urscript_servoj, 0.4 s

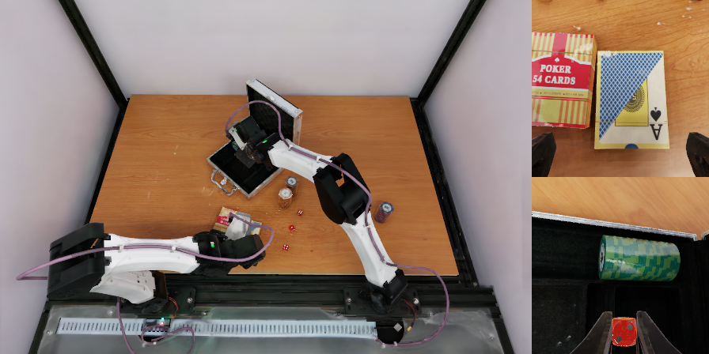R joints 42 135 108 -24 11 -13, 472 72 64, 59 26 -76, 68 -68 29, 14. L joints -74 74 35 -30 -31 -54, 152 84 60, 58 -15 -80, -25 -97 0, 88. Camera -178 1 952, 52 1 -85, 0 -100 -1
servoj([0.7380, 2.3516, 1.8808, -0.4156, 0.1986, -0.2319]) # right
rq_move(214) # right
servoj([-1.2886, 1.2995, 0.6124, -0.5276, -0.5432, -0.9411]) # left
rq_move(3) # left

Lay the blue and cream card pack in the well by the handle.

servoj([0.7475, 2.3798, 1.9052, -0.3888, 0.1808, -0.2420]) # right
rq_move(255) # right
servoj([-1.3408, 1.3436, 0.6223, -0.5139, -0.5994, -0.9804]) # left
rq_move(0) # left
